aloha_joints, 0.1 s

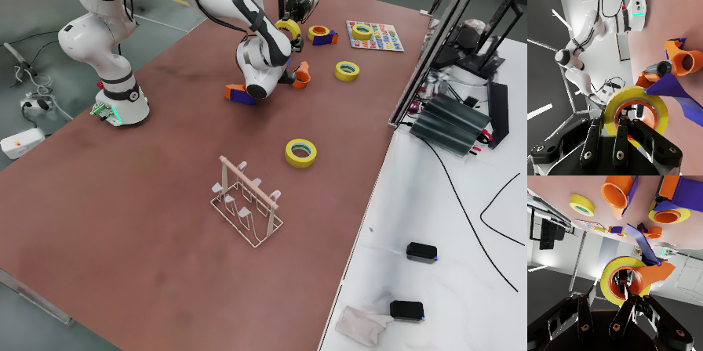R joints -2 28 25 -121 98 105 14, 478 -66 275, -9 100 2, -95 -8 -29, 65. L joints -36 19 -2 -125 -123 111 -109, 434 -28 301, 3 -100 0, 17 0 -98, 28. Camera 851 -1134 873, -22 55 -80, 89 45 6
[-0.634, 0.340, -0.027, -2.181, -2.149, 1.934, -1.907, 0.31, -0.038, 0.480, 0.431, -2.117, 1.718, 1.837, 0.243, 0.72]

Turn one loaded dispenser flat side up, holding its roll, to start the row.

[-0.634, 0.340, -0.027, -2.181, -2.149, 1.934, -1.907, 0.00, -0.012, 0.529, 0.440, -2.063, 1.747, 1.866, 0.234, 0.73]
